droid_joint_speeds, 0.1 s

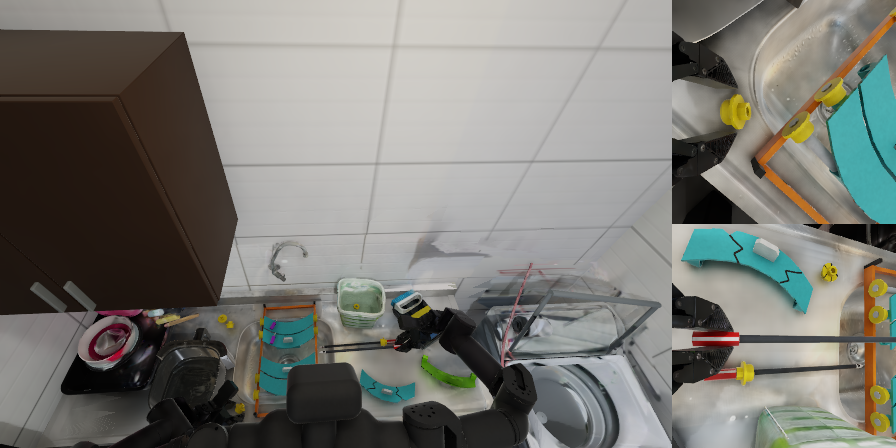R joints -44 -71 60 -94 -14 6 67, 399 -312 110, -4 43 -90, 100 8 -1, 16. L joints 82 72 30 -131 43 27 0, 189 325 16, 30 -27 -91, -66 -75 0, 51. Camera -107 -14 1352, 70 -3 -72, -1 -100 3

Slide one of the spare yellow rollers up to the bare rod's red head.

[0.00, 0.00, 0.00, 0.00, 0.00, 0.00, 0.00, 1.00, -0.25, 0.09, -0.47, 0.17, 0.12, -0.51, 0.29, 0.52]
